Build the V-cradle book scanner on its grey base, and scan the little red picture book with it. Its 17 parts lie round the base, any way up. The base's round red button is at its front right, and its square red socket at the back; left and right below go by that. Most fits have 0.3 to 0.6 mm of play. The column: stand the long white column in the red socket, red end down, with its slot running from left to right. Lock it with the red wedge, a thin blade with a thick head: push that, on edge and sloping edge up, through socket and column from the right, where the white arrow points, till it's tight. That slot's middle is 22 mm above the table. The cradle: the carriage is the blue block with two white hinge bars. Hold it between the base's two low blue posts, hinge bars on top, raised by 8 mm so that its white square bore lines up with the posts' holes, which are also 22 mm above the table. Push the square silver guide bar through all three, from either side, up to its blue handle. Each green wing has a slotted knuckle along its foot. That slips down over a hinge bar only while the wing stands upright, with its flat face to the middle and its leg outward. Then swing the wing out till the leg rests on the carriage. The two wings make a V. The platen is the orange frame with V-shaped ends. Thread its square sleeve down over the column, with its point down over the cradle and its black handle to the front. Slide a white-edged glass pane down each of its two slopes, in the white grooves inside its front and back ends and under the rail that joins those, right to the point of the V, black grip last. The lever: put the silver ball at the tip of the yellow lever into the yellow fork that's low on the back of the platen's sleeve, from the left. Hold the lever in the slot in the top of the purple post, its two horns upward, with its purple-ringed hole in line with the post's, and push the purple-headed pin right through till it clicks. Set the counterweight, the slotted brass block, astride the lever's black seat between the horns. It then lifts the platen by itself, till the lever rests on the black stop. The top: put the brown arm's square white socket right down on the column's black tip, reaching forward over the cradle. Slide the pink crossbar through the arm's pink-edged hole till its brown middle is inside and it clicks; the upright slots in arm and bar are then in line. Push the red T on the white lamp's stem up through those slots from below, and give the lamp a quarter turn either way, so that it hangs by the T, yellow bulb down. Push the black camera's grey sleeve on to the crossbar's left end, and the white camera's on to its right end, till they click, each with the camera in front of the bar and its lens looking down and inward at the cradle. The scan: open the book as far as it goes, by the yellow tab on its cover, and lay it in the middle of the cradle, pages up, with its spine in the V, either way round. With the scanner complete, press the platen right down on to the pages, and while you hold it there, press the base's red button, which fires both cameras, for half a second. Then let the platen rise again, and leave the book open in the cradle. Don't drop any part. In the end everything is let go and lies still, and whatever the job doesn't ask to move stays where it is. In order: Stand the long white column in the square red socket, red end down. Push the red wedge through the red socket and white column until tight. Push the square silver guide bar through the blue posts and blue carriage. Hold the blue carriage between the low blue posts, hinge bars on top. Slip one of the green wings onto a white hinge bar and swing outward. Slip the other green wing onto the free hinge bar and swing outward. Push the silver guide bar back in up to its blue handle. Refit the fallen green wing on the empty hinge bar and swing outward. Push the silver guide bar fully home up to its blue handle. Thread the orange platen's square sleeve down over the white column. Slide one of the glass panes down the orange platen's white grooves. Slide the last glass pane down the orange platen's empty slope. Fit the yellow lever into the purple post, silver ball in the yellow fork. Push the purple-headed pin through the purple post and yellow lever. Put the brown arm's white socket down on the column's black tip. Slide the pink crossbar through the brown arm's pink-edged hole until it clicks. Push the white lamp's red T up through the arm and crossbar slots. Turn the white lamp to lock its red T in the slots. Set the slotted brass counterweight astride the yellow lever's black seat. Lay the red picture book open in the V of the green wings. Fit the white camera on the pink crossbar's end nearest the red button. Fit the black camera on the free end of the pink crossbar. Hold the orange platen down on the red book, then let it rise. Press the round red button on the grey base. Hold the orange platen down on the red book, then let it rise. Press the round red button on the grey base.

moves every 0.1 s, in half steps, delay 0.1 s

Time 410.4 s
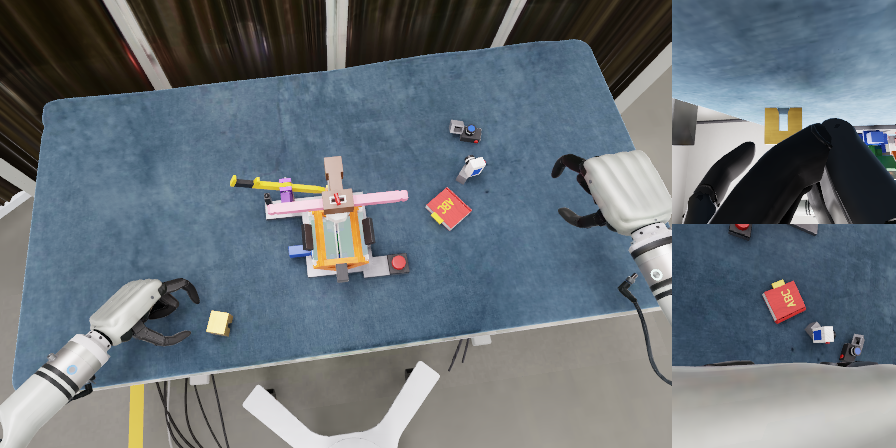C568 R587646321449583524479461590046e628574239 L442681281585551487516499599046e395588231

L524510499
L518508500
L516508500
L518508500
L514506502
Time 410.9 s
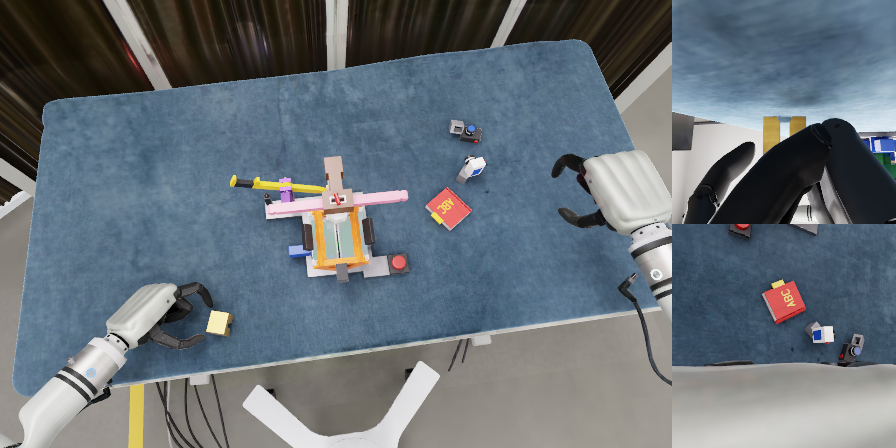C568 R587645321449583524479461590046e628574239 L447684280585551486516500599046e396591231

L510504501
L508504499
L510506497
L512506498
L508504501
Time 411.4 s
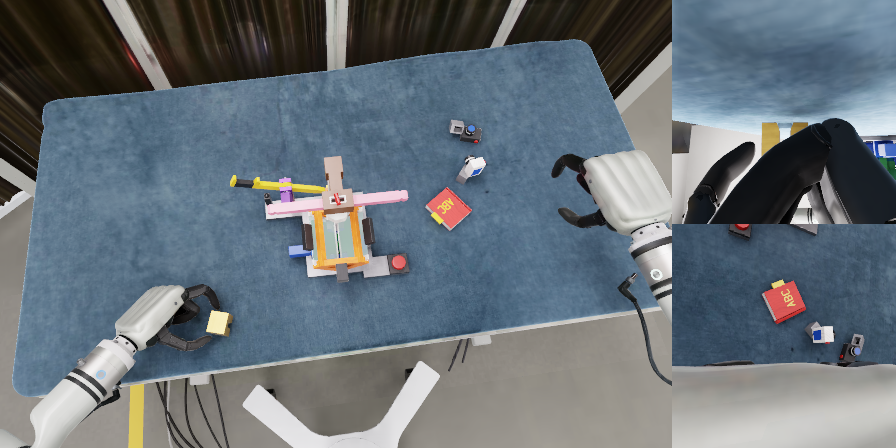C568 R587645321449583524479461590046e628574239 L450685279585551486516499599046e397593231

L504500502
hold
hold
L500500502500500500460
L500500502500500500460
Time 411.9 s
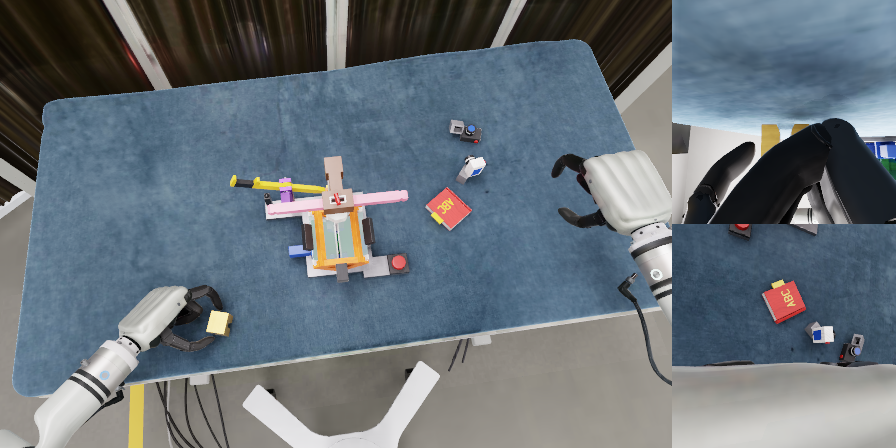C568 R587645321449583524479461590046e628574239 L451686279585550486516500599040e397594231

L500500502500500500471
L500500502500500500471
L500500502500500500471
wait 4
L500476500500500502490
L502452502501500504490
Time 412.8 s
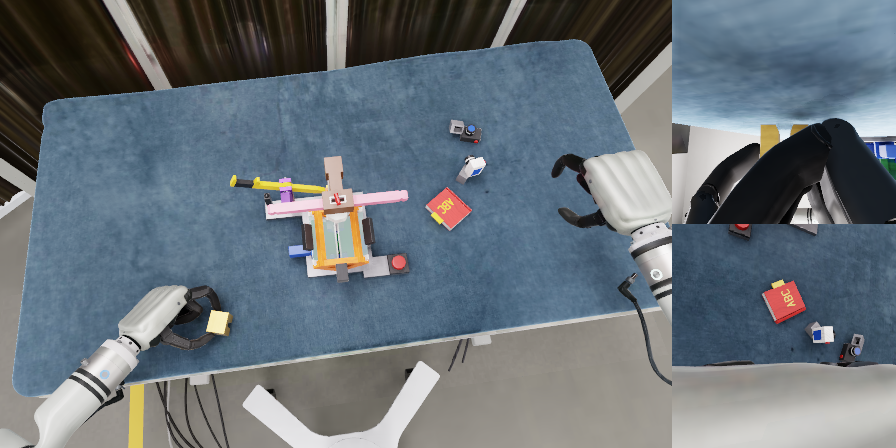C568 R587645321449583524479461590046e628574239 L451685279585551486516500599035e397592231

L506432529509498509490
L509424552512496514490
L517418571514492514490
L520420579516490516490
L526420582517486512490
